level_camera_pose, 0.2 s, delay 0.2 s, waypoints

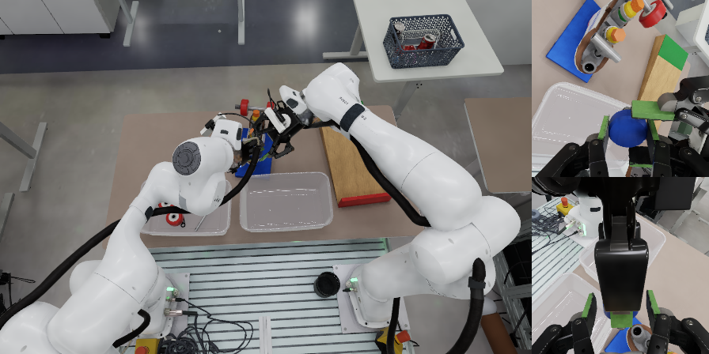R -23 842 491, -72 59 -35, -58 -25 77, 59. L -28 853 491, 38 78 50, 72 -59 36, 44. Camera 1179, 1 90 43, 100 -1 0
R494710373428559465442475577059 L493713373538578550572441536044

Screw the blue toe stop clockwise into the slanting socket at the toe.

R514705378436570469438478576059 L489722377528578556569443546005
